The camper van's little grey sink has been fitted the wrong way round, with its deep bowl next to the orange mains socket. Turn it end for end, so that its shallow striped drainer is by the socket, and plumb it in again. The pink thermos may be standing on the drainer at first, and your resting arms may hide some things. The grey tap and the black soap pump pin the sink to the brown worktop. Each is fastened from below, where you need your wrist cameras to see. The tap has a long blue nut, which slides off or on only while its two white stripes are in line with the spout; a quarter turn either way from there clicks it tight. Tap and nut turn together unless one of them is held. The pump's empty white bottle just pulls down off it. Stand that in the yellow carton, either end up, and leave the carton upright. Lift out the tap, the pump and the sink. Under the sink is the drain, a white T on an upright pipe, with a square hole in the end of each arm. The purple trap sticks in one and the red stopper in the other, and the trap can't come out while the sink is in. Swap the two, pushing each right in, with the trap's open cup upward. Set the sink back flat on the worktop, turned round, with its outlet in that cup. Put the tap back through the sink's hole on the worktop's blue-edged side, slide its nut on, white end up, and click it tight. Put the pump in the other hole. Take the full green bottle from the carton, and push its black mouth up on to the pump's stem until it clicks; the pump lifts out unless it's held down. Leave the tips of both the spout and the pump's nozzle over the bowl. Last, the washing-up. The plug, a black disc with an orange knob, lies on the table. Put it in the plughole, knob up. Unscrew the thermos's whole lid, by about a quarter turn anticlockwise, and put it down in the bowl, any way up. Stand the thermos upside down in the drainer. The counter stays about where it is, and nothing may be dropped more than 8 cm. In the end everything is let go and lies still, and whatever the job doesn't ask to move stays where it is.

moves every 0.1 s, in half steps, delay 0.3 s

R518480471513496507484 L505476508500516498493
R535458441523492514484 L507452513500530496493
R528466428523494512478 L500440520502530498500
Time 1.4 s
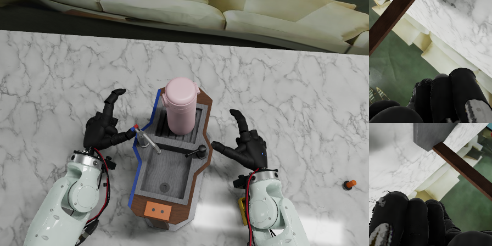C570 R526751333410508544456478413091e571718204 L464745344593506535465503593097e408718221

R504470429521496508485 L499448518500526500500
R491474437517496507494 L503458514500524500500
R489474439517498507487 L505456512502524500500
R485470437517498507486 L509456509500524498500
R483472439515496507495 L511458509500524498500
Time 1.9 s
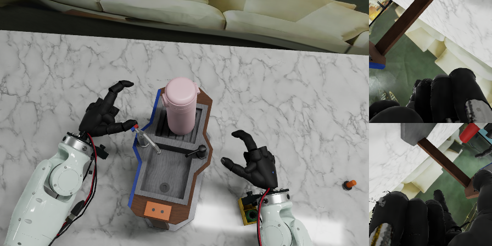C570 R529741318408490539462492408059e574715193 L466733346599503510490505599090e403715229

R491484465508496503500 L517452509502528500500
R499498488 L521444508502534498500
L525438506502536498500
L529442506502536498500
L534444501504536498500
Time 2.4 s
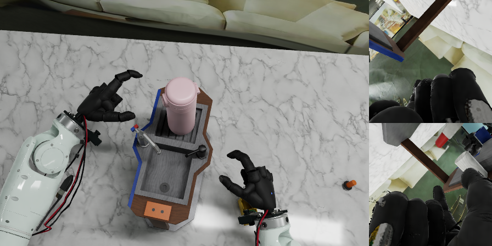C570 R526736308408483535464500407044e575713185 L471722347599500484516505599090e402710240

L540448499504536498500
L542452495504534498500
L538460495504528498500
L532468495504522500500
L528476496502518500500
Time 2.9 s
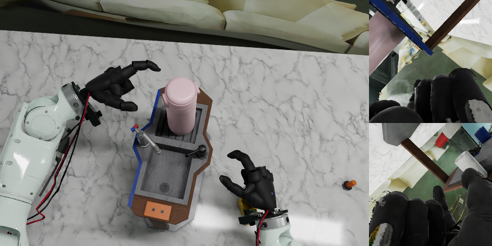C570 R526736308408483535464500407044e575713185 L479709345588499453547503588090e406703256

L522480494502514500500
L518486495502512500500
L514488495502510500500
L514490497502508500500
L514490497502508500500
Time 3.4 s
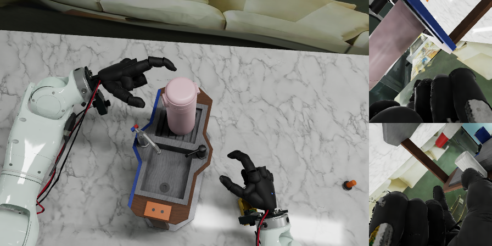C570 R526736308408483535464500407044e575713185 L485704343580499440560501580090e411698264

L514490495500508500500
L512490495500508500500
L508496497
hold
hold
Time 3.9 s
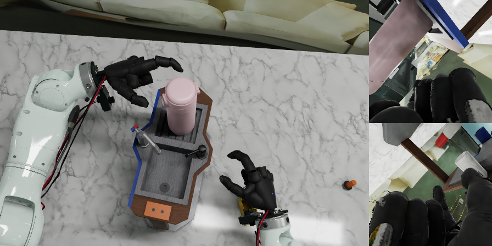C570 R526736308408483535464500407044e575713185 L488701342575500434566500575090e413697267

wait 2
L515500481
L526500468
L527502462
L520504470
L512504479
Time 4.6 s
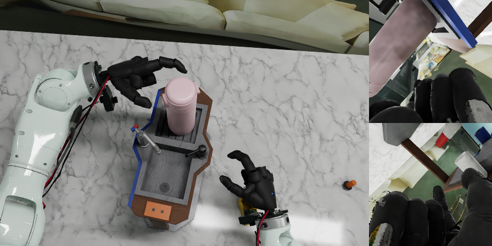C570 R526736308408483535464500407044e575713185 L491701340575500434566500575090e414697266

L511504485
L511502487
L511502487
L511502487
L511502489
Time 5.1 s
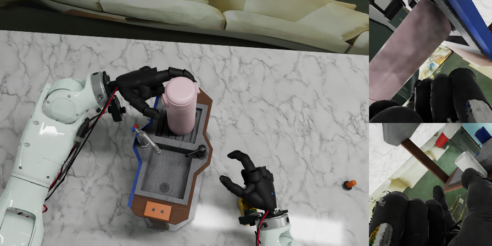C570 R526736308408483535464500407044e575713185 L496701334575500434566500575090e412701262

L509502489
L507502491
L504502496500498500460
L500502498500498500460
L498502500500500500460
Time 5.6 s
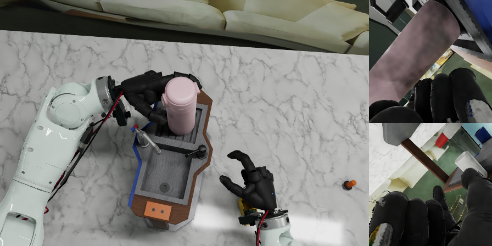C570 R526736308408483535464500407044e575713185 L498701332575500434566500575090e412702261

L498506500500500500460
L498506500500500502460
L498506500498500502460
L498506500
L498506500
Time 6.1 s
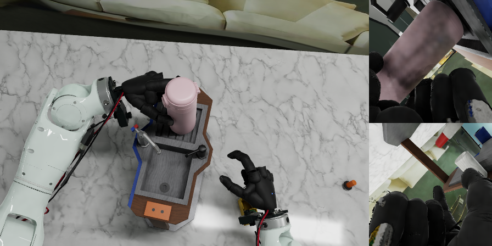C570 R526736308408483535464500407044e575713185 L498700332575500434566499575060e412703260

L498506500
L498506500
L500506500
L500506498
L500506498
L500506498
L496482500
L492458501500496502490
L469446513504486502490
L448446522508476501490
L445462520506476502490
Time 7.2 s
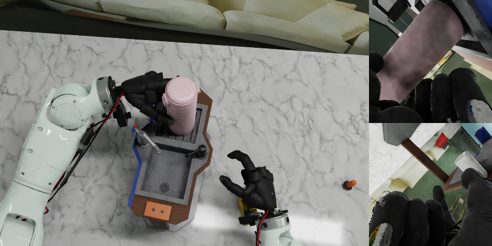C570 R526736308408483535464500407044e575713185 L498699332576500435565502576060e410703259

L443472519506474500490
L438480523506470500490
L445484518506476502490
L445494518504476500490
L440500523504472498490
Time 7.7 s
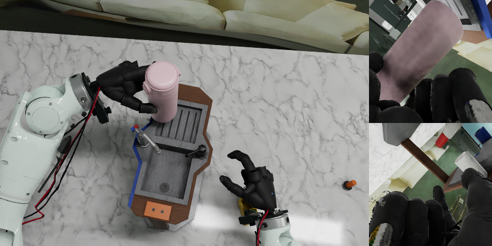C570 R526736308408483535464500407044e575713185 L485691338588505453547500588060e401702253

L445504518504476500490
L449510516504476500490
L443516521504472498490
L447518518504476498490
L449522516504476496490
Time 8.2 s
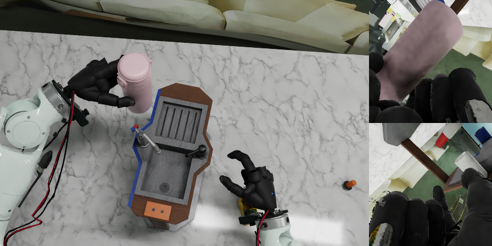C570 R526736308408483535464500407045e575713185 L471693343596507474527498596060e394703244

L445524518504472496490
L447528516502474498490
L449528514502476498490
L447530516502474496490
L449530514502474496490
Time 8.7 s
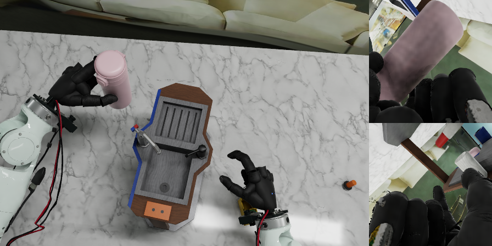C570 R526736308408483535464500407045e575713185 L458702348600506497504497600060e391706235

L449534514502474496490
L447536514502472496490
L449534514502474496490
L451534512502474496490
L447534514502472496490
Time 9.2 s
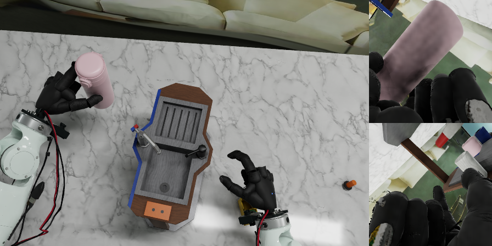C570 R526736308408483535464500407045e575713185 L445712352598505520480496598060e392708228

L451532512502474496490
L449532512502474496490
L445532512502472496490
L451528510502474496490
L451528510502474496490
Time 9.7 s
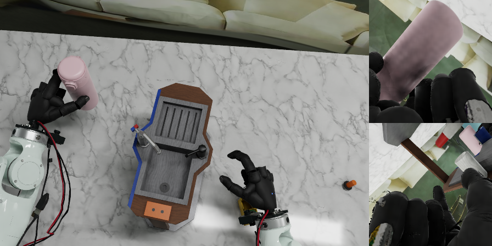C570 R526736308408483535464500407045e575713185 L432722355591504542458497591060e395712223

L445530512502472496490
L451526510502474496490
L451524510502474496490
L445526510502470498490
L451520510502474498490
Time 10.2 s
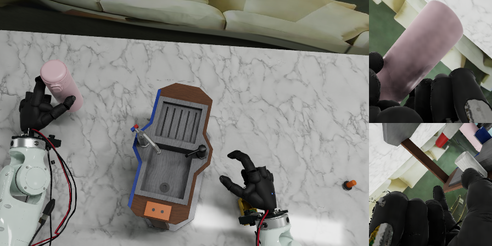C570 R526736308408483535464500407045e575713185 L419732358579502562439498579060e400715221

L451518512504474498490
L441520515504470498490
L451518512502476498490
L453516514504476498490
L441518515504470498490
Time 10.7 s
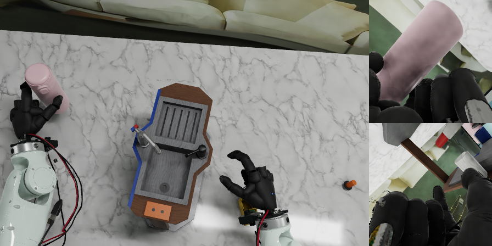C570 R526736308408483535464500407045e575713185 L406740360562502579421499562060e406718223

L451518514502474498490
L451516516504474498490
L443518517504472498490
L447518516504474498490
L459516515504480498490
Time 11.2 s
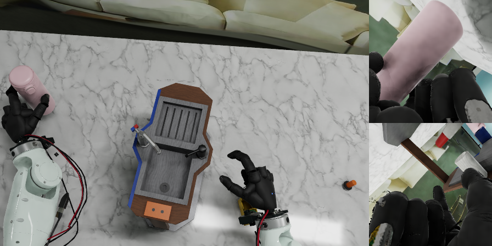C570 R526736308408483535464500407045e575713185 L393747362543502590410499543060e412719229

L471516512504486498490
L477512510502488500490
L481508510502490500490
L489506509504494500490
L494504506
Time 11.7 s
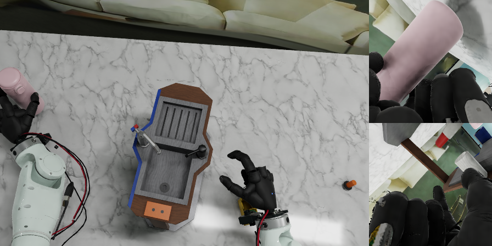C570 R526736308408483535464500407045e575713185 L384755364528502596404500528060e416718238

L498504504
L500504504
L500504504
L500506504
L502506502
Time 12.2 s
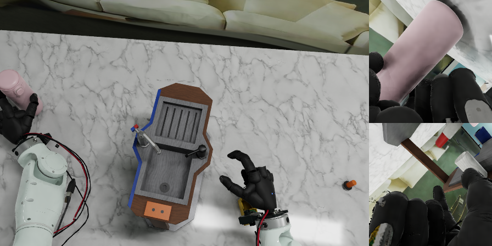C570 R526736308408483535464500407045e575713185 L382758365526501597403500526060e418716242

L502504500
L502504500
L502504498
L502504498
L502504498
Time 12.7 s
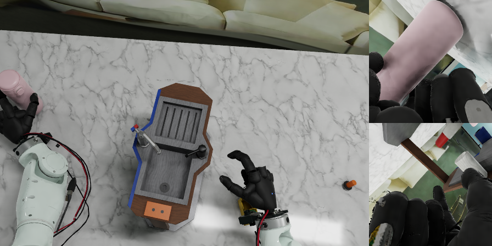C570 R526736308408483535464500407045e575713185 L382758366526499597403499526060e418715245

L502504498
L502504498
L502504498
L502504498
L502504498
L502504498
L502504498
L502508498
L502512498502500498490
L502512498
L502510498
L502510498
L502510498
L502510498
L502510496496500498514
